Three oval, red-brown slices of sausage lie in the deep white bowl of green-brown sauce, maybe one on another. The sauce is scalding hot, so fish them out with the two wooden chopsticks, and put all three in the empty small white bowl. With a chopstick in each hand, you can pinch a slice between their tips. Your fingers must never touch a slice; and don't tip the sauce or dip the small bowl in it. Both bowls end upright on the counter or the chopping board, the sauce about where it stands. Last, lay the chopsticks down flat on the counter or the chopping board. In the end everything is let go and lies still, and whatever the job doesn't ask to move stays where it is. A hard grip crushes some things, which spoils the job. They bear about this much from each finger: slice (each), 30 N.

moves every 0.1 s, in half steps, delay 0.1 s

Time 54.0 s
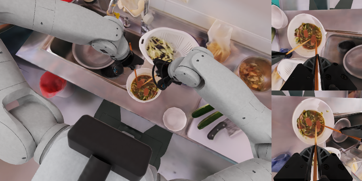C575 R522669312473593524425464556007e590600235 L496670319531595497410530531006e413560312

R497492502 L505492497
R497488502 L505486497
R497480502 L504480500
R497474502 L504474500e483502494
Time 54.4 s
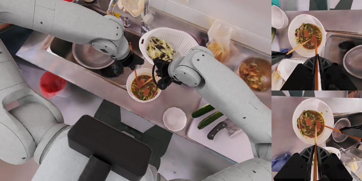C575 R523668312473593523425465556006e590599235 L497669319530595497410530530006e413560312

R497462502 L504464500e478500490
R498454501 L505454497
R498436504 L504436500
R499424505 L504424500
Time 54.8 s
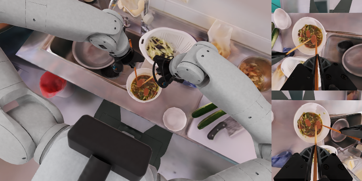C575 R522661312473594523425465556006e590597235 L496662319530595496409530530006e410559310

R500448507e502490499 L506448503
R499480505 L505478501e488504495
R496498500 L503494498e492510502
L505498497
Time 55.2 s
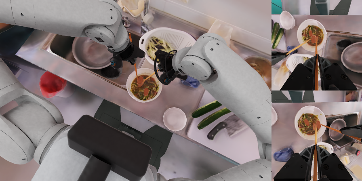C575 R522653312473593524425464556006e590595235 L497655319530595497409530530006e407557308

R498496501 L503498498
R498496501 L503496498
R498498501 L503498498
R497498499
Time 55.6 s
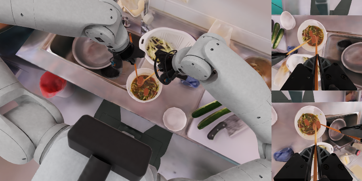C575 R522653312473593524425464556006e590595235 L497655319531595497410530530006e407557308

hold
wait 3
R521474473 L526472473
R547450449 L550448447
R562434443 L562434436
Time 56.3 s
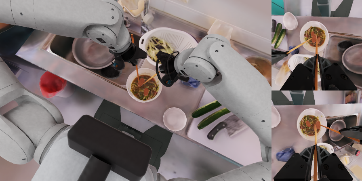C575 R527648307472593523425464556006e592593229 L502650314531595497409531529006e409555307

R561434441 L559436435e542470496
R544464460 L544466453e533488504
R528496477 L528498469
R518512480 L517514474
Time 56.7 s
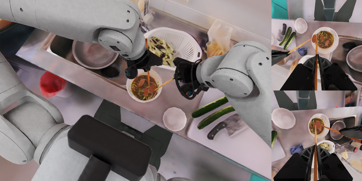C575 R535641298473593524425464556007e595591217 L510642306532595498410531530006e416550307

R518512480e502490464 L518514475
R518512480e502490464 L518514475
R520512479 L518512475
R520512479 L518512475
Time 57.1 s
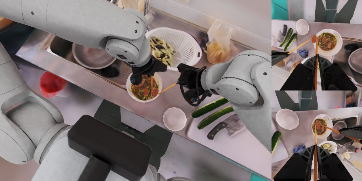C575 R539643294473593524425464555007e595590210 L514644301531595497410531530006e421550308

R520514479 L519512477
R518514480 L519514477e525508511
R518514480 L519514477e526510513
R517514478 L519512477
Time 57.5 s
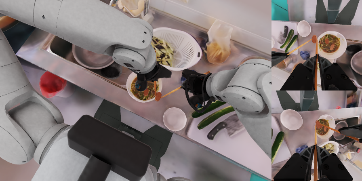C575 R543645290473593524425464555007e595591203 L518647296531595497410531530006e427550309

R519516477 L520512479
R519516477 L521512481
R518516475 L519512482
R518516475 L519510482
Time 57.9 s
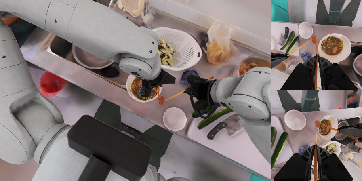C575 R547647286473593525425464555007e594592197 L522649292531595497410531530006e432551310

R518516475 L519510482
R519516477 L521512481
R519516477 L521512481e528514509
R518516475 L521512481e528514509
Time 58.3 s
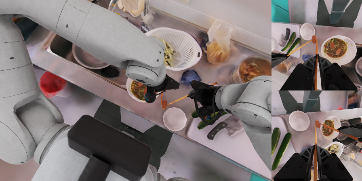C575 R551649282473593525425464555007e593593191 L525651288531595497410531530006e438551311

R518516475 L521512481
R516516476 L521512481
R516516476 L521512481
R518516475 L520512479
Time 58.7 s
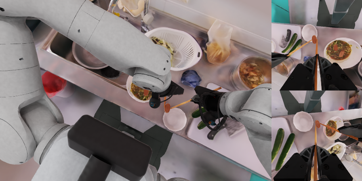C575 R554651278473593525425464555007e592593186 L529654284531595497410531530006e443553311

R516516476 L519510482
R510512485 L512506488
R510510485 L513506490
R511512484 L514506489
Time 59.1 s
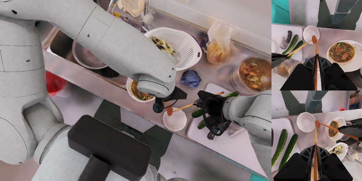C575 R557653276473593525425464555007e590594182 L532655281531595497410531530006e448554311

R512512481 L515508486
R510512482 L513508487e517514506
R510512482 L513506490e515514505
R510510485 L513506490
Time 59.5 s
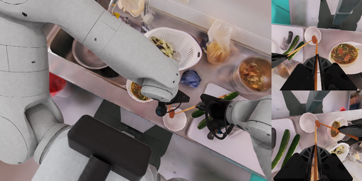C575 R559654273473593525425464555007e589594179 L534656279531595497410531530006e451555311

R508510486 L511506491
R506510487 L510506494
R507508489 L510504494
R506508490 L509504495
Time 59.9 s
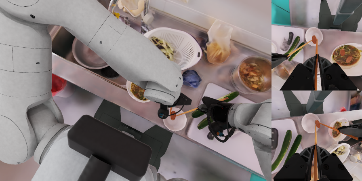C575 R561655271473593524425464555007e588594177 L536657277531595497410531530006e454556311

R506508490 L509504495
R506508490 L509502495
R506508490 L507502496
R504506491 L507502496
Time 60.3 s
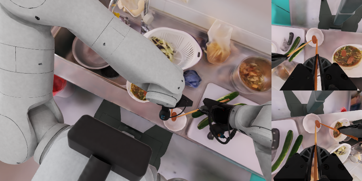C575 R562656270473593525425464555007e587594175 L537658276531595497410530530006e455557311

R505506492 L507502496
R505506492 L508502498
R505508492 L508502498
R504508491 L505502497
